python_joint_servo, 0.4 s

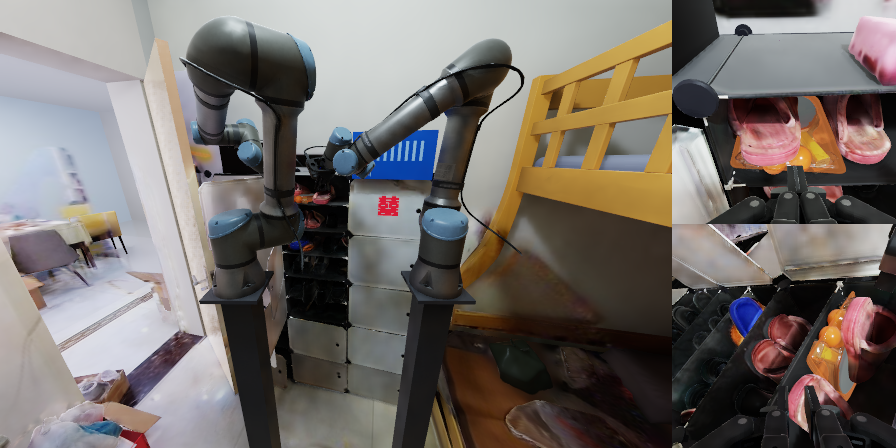R joints -19 -86 -129 -17 60 -64, 420 91 255, 64 37 -68, 54 41 73, 16. L joints -56 -75 -122 -199 -50 -155, 479 253 272, 88 -21 -42, -24 -97 0, 0. Camera -562 6 387, 95 0 -30, 0 -100 0
right.servo_j([-0.335, -1.493, -2.252, -0.304, 1.055, -1.116])
right.gripper.move(0.016)
left.servo_j([-0.983, -1.312, -2.128, -3.471, -0.868, -2.703])
left.gripper.move(0.000)

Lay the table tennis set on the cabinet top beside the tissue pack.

right.servo_j([-0.326, -1.769, -2.237, 0.120, 0.897, -1.127])
